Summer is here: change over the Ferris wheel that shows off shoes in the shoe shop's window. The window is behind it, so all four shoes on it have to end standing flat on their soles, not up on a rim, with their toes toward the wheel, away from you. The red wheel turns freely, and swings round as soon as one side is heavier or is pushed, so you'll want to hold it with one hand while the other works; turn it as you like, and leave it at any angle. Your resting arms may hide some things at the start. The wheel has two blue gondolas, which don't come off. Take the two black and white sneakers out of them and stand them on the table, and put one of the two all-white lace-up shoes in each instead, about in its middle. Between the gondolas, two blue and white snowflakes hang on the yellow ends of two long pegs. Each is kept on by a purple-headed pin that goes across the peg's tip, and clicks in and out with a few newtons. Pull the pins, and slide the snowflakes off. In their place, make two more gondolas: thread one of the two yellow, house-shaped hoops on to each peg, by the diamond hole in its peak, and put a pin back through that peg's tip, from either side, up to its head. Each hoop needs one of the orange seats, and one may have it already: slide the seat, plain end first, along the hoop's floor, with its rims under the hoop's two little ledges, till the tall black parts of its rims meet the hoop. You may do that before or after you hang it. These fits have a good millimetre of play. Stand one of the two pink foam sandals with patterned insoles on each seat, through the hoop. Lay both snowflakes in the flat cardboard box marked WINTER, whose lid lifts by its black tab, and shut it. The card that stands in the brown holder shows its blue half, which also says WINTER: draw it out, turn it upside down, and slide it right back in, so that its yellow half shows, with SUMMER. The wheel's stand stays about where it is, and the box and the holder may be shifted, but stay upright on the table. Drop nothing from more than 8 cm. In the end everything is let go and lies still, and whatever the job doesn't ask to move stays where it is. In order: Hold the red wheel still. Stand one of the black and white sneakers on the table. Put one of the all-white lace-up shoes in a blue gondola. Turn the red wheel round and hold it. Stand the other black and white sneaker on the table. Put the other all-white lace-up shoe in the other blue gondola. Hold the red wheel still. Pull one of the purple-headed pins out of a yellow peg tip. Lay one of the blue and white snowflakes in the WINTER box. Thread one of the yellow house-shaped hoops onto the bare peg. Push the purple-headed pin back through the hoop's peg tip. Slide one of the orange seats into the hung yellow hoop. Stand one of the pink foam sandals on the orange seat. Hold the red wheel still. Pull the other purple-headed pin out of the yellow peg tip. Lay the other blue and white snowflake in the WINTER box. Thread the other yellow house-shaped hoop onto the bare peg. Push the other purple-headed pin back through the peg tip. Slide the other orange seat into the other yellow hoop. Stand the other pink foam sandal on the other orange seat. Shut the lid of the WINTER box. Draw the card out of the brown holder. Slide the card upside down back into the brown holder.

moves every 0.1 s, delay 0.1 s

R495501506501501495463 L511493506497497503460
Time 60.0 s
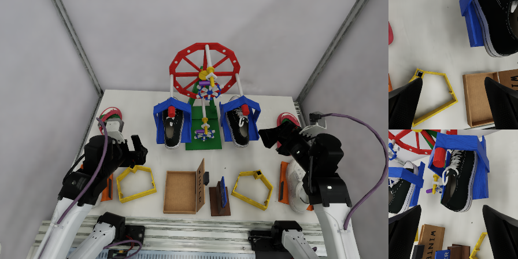C556 R567653353471523593585552513087 L449673346522550584596474490087

R490501513501502490463 L523485511495495505460
R486502519502502486474 L532476516493493507460
R491498519503503487500 L521474516497490506475
R495490521507505485500 L513473516497485507479
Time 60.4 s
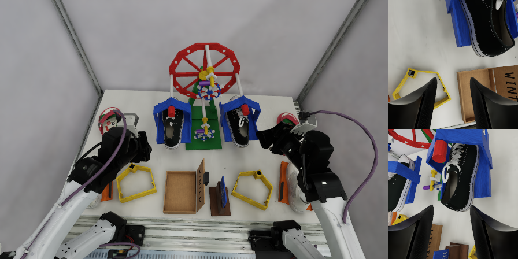C556 R562658356472531591588545512051 L462671350521559578597480489033

R494482523510506484500 L512474514496483508491
R490477524512505482500 L519469515496484509500
R489477528513505481500 L520477516494484510500
R491480528512506481500 L512487513492484512500
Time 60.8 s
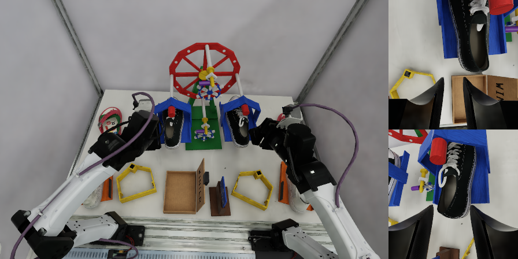C556 R558660362478534592595530511051 L471665356508565575599488500024

R493480526512506483500 L505491510493484512500
R496477520511505487500 L499492504495488509500
R498476518511505489500 L495494501496489509500
R497475516510504491500 L494494499497491508500
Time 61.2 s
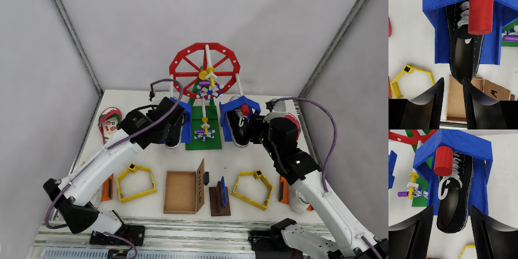C556 R555661367486534593598515509051 L475665359494572569599498511024

R495476515509503491500 L497492502498492508500
R494479514508502492500 L498495502498493507500
R495480512508502493500 L497495501498493507500
R495481511508502494500 L497494501498494507500
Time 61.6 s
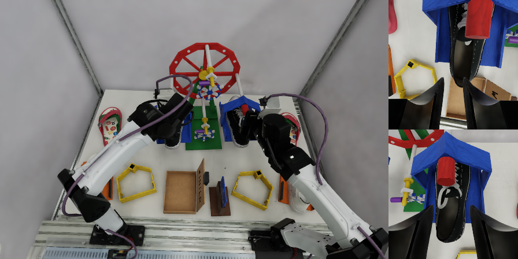C556 R554660370490533594599506508051 L477665361486574566599504516024

R494480511508502494500 L497493501499494507500
R494479511508502495500 L497494501499495506500
R495479508507501497500 L494494499500496505500
R497479506507501499500 L492493498501497504500
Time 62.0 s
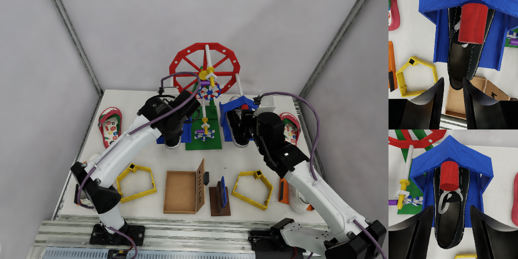C556 R552661372493532594600500508051 L479666362482576562598508518024

R498479504507501500500 L492492498502497503500
R498480504507501500500 L493491499503498503500
R497480504506500500500 L494490500504498502500
R497481503506500500500 L495492500503498502500
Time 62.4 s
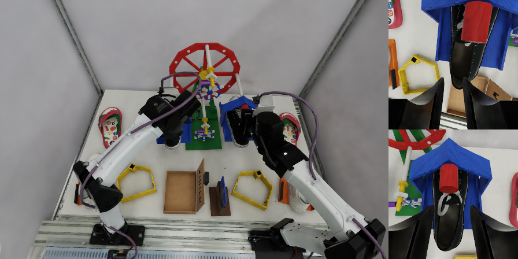C556 R553660373494531595600499507051 L478665362480575562598510519024

R497483503505500501500 L496495499
R498490502504500501500 L498496499
R500496501 L499499500
hold
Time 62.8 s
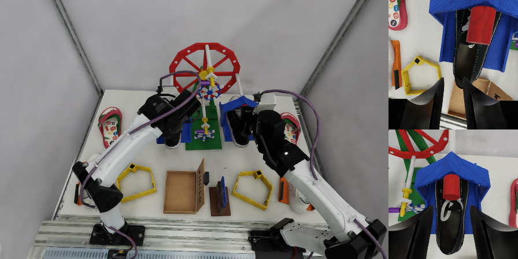C556 R552655374494526596600500507051 L476663361478574564597511521024

hold
R500502499
R500503499
R500503499
R500503499
R500503499
R500502499
R500502499
R500502499
R500503499
R501502499
R500502499
R500502499
R500502499
R500502499
R500502499
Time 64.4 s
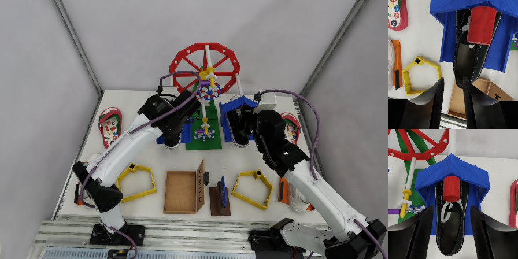C556 R552655374494526596600500507051 L476663361478574564597511521024

hold
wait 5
R499502507
R499503515
R498504520
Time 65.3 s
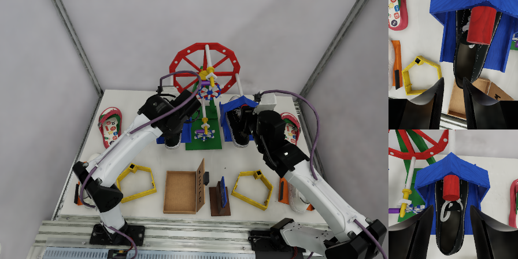C556 R552655374493526596600500507051 L476663361478574564597511521024

R498504523
R499500522
R500492517
R499488516503500501500
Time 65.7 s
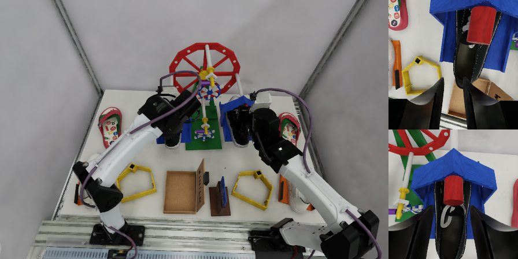C556 R551661378493530595600499507051 L477663361478574564597511521024

R500486516503500501500
R500487518503500501500
R501488518503500501500
R501489518503500501500
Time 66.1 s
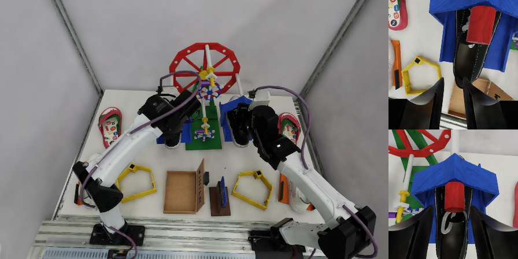C556 R550661380493530595600499508051 L477663361478574563597511521024

R500488515504500501500
R500487512504500501500
R501486510504500500500
R501487509504500500500
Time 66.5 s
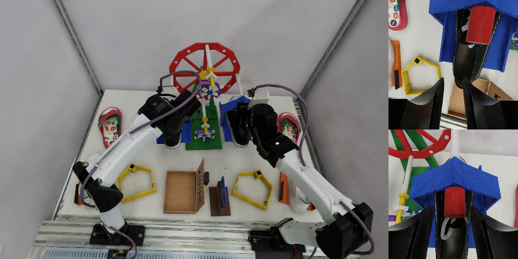C556 R550661382493530595600500508051 L477663361478574564597511521024

R501487509503500500500
R501487509503501500500
R501489508
R502493505
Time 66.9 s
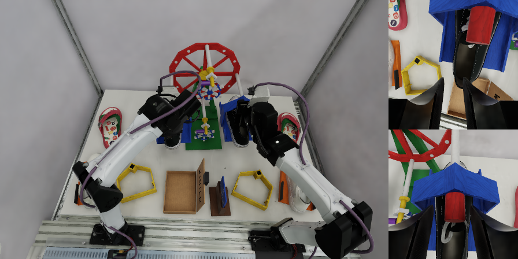C556 R550658384493528596600500508051 L477663361478574564597511521024

R502498502
hold
hold
hold
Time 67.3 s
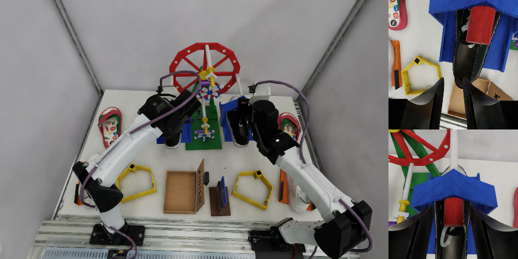C556 R550658384493527596600499507051 L477663361478574564597511521024

R500500500500500500460
R500500500500500500460
R500500499500500500461
R498500499500499501475
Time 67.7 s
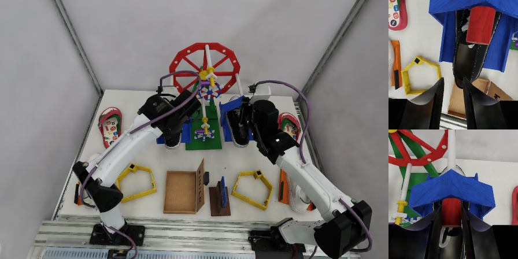C556 R551658384495527596600498506026 L477663361478574564597511521024

R498500499500499501475
R499500499500499501474
R499500499
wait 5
L500503501
L500506502500499499500
L499508503500498498500
L499511503500498498500
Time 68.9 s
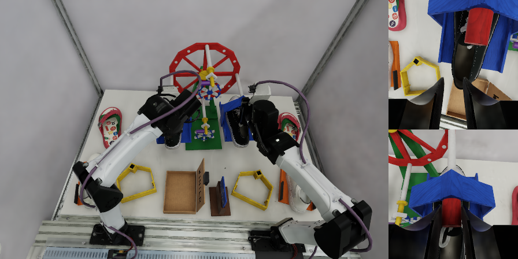C556 R551658384494527596600498506026 L477664362479574564597510521024

L498512503500497497500
L496510503500497496500
L496506502501497496500
L495504501501497496500
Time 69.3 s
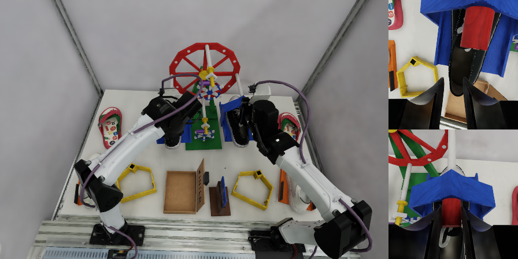C556 R551658384494527596600498506026 L478669364478575562597510522024

L495503500502498497500
L494503500502498497500
L493504501501499497500
L494503501501499497500
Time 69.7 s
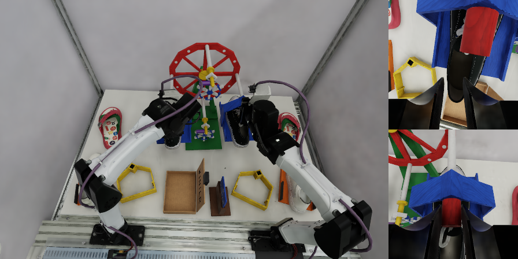C556 R551658384494527596600499506026 L478671365478575562597509523024

L494503501
L494504500
L494505500
L493505500
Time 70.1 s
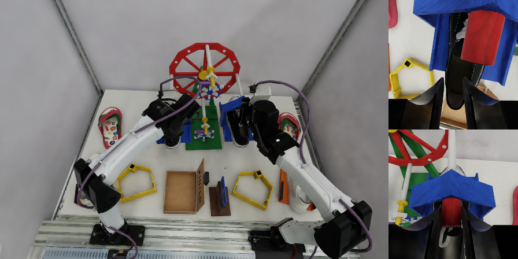C556 R551658384494527596600499506026 L477673366479575562597507524024

L493503500
L494504500
L494505500
L494507500
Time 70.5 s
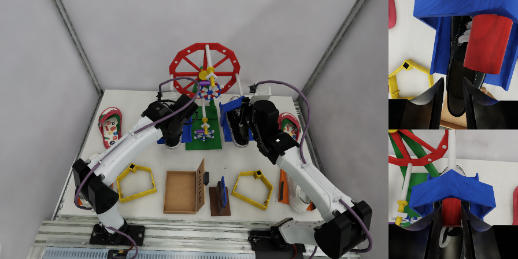C556 R551658384494527596600499507026 L477675367479575563597506525024

L494508499
L494508499
L495506498
L495505497
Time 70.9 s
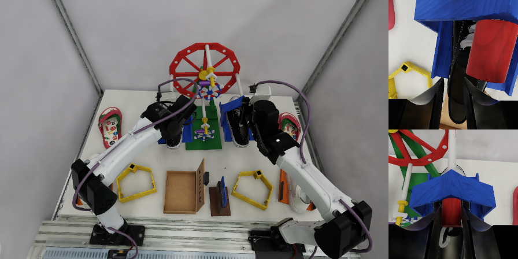C556 R551658384494527596600499507026 L476676368480574564597505525024

L495504496
L495504496
L495504495
L495504495
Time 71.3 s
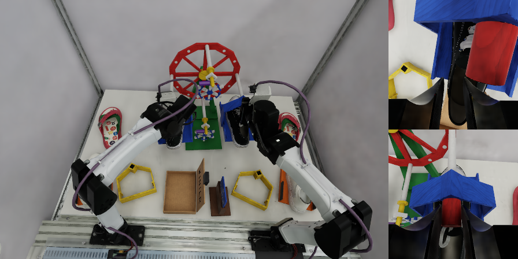C556 R551658384494527596600499507026 L476677368480574564597505525024

L495503495
L496503495
L497503495
L498503496
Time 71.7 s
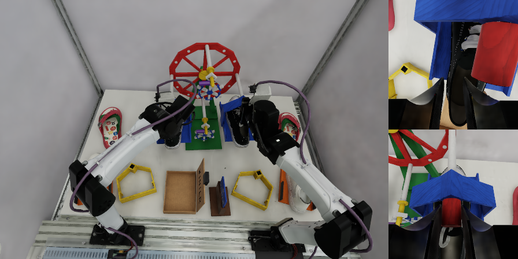C556 R551658384494527596600499507026 L476677368480574564597504525024

L499503496
L499503496
L499502496
L499502496
L499502496
L499502497
L499502498
L499501498
L499501498
L499501498
L499501498
L499501498
L499501498
L499501499
hold
L499501499500500501476
L500501499500500501477
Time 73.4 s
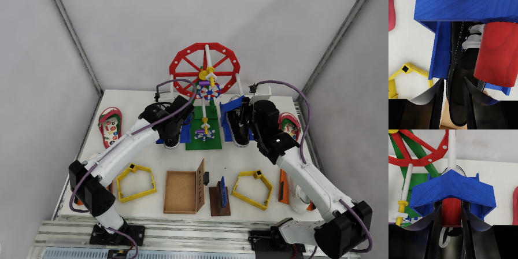C556 R551657384494527596600499507026 L475677367480575563597505524015

L500500501501499500486
L502496507504498498500
L503496507505498498500
L502496507504498499500
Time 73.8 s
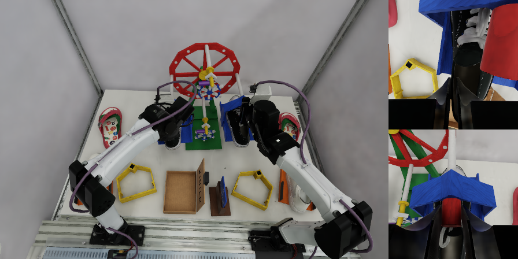C556 R551657384494526596600499507026 L474678365479577561597508523004

L502496507504498499497
L502497506504498499497
L502496506504498499497
L502497506504498499497
L502496506504499499497
L502496506504499499497
L501496506504499499497
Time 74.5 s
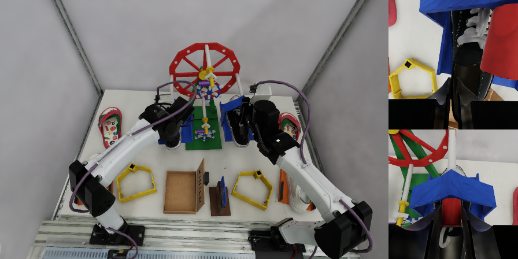C556 R551657384494526596600499507026 L475678365479577561597507524004

L501496506503499500497
L500496506503499500497
L500496506503499500497
L500496506503499500497
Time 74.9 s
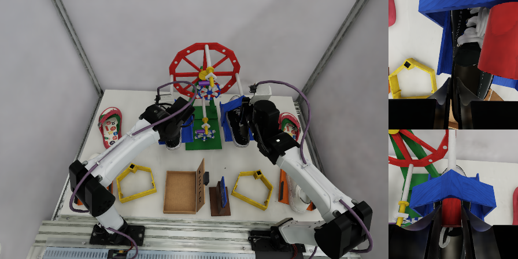C556 R551657384494526596600499507026 L475678366479576561597507524004

L500497505
L501497504
L501497503
L501498501
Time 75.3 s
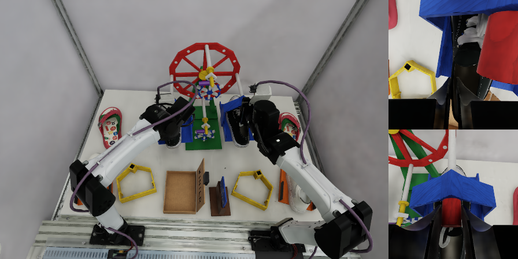C556 R551657384494526596600499507026 L475678367478575562597507525004

L501498501
L501498500
L501498500
L501498500
L501498500
L501498501
L501498500
hold
L501498500
hold
L501494495
L501489489500501501497
L501489475500502504497
L501490460499503507497
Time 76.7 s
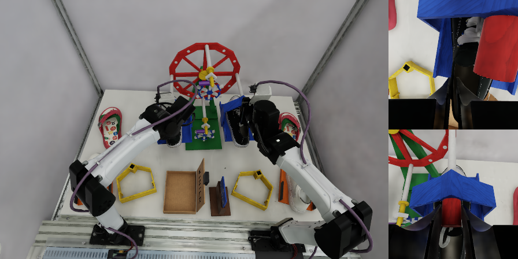C556 R551657384494527596600499507026 L476676366480574564597506524004

L498493448497503510497
L492492442497503511497
L483491442498502509497
L477492442499503508497
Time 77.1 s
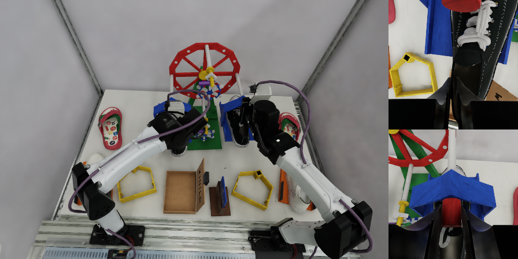C556 R551657384494527596600499507026 L482674353480573565598512517004

L471495446499505507497
L466498450499507507497
L463500457499510507497
L463500461500512507497
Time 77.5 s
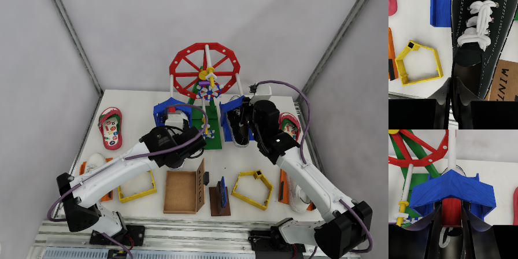C556 R551657384494527596600500507026 L478672339486573567599511509004

L463501465500514508497
L464502468500515508497
L463504475500516509497
L462505481500517509497
